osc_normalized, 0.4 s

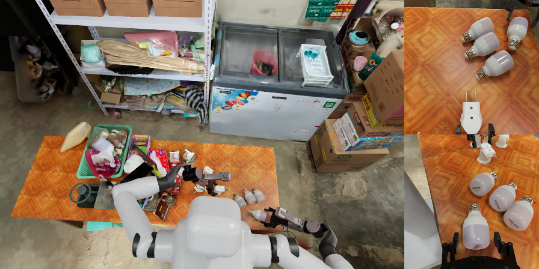R 197 -289 47, 32 74 -59, 93 -37 3, 62. L 335 -21 56, 0 -49 -87, -100 -2 1, 49. Camera -84 33 1384, 50 2 -87, 4 -100 0

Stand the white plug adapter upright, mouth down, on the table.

[-0.078, -0.159, 0.322, -0.001, 0.008, 0.004, -0.80, -0.004, 0.109, 0.385, 0.001, 0.001, 0.001, -0.41]
